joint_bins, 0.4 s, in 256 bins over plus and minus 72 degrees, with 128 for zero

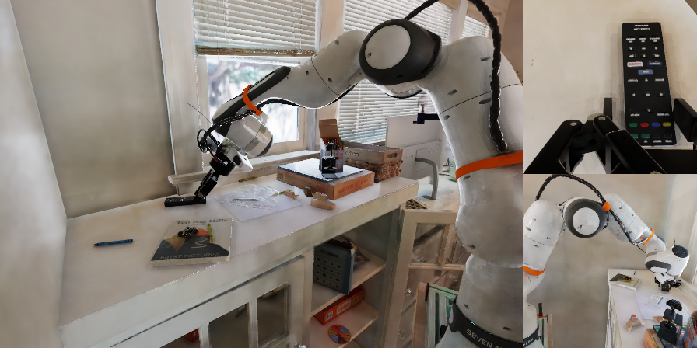R joints -26 28 23 -101 40 147 99, 757 1 22, 46 46 -76, 68 -73 -3, 60. Camera 136 528 332, 54 -79 -29, -83 -56 -2

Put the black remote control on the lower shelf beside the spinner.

128 128 128 128 127 128 129 24
